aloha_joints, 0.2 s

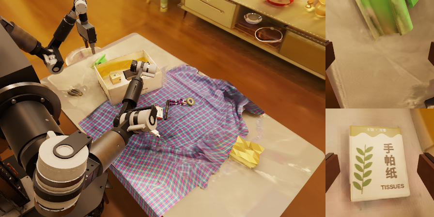R joints 156 -116 -129 -26 34 51 -34, 625 165 51, 43 50 -75, 88 -39 25, 60. L joints -120 -89 103 -109 -14 139 -21, 480 461 132, -4 -2 -100, 0 -100 2, 74. Camera 12 -788 1014, 42 52 -75, 77 -63 0
[-2.091, -1.550, 1.800, -1.904, -0.239, 2.426, -0.363, 1.00, 2.716, -2.019, -2.251, -0.458, 0.594, 0.884, -0.595, 0.81]

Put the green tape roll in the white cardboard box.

[-2.091, -1.550, 1.800, -1.904, -0.239, 2.426, -0.363, 1.00, 2.676, -1.954, -2.253, -0.696, 0.554, 1.034, -0.517, 0.87]
